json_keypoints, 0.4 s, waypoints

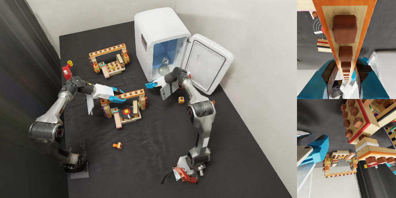R 483 -83 81, 31 49 -82, -66 73 19, 21. L 340 75 161, 16 -64 -75, 97 25 0, 29. Camera -191 -45 1030, 51 -3 -86, -3 -100 1
{"right": {"points": [446.0, -141.8, 178.6, 496.5, -97.9, 76.9, 469.5, -68.3, 84.4]}, "left": {"points": [320.5, 151.7, 251.1, 364.1, 81.4, 160.8, 316.4, 69.0, 160.9]}}

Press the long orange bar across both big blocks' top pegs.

{"right": {"points": [446.2, -141.7, 178.5, 496.3, -97.7, 76.8, 469.8, -68.6, 84.2]}, "left": {"points": [319.8, 152.3, 244.9, 349.3, 78.7, 154.3, 330.0, 73.6, 154.3]}}
